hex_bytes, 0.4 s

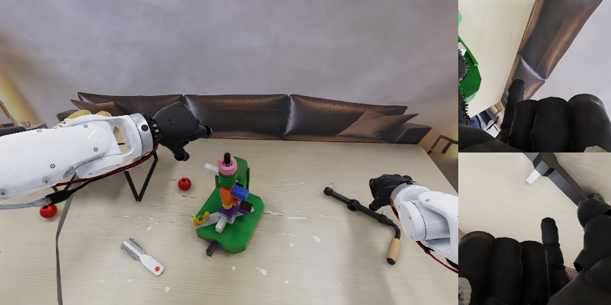R 429 617 430, -17 98 13, -60 0 -80, 29, tips -44 -128 196, -23 -159 196, -42 -128 96, -29 -131 86, -8 -124 83. L -98 410 473, 20 94 29, 63 -35 69, 54, tips -32 117 204, -19 180 192, -28 134 93, -16 135 89, 2 128 78. Camera 686, -1 69 73, 100 1 0

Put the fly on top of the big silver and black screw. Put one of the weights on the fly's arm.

800800800800800800ABE8008008008008008008008008008008008008008008009407409CC83D6F34B15B67D77D48047E682480C800800800800800800800800800
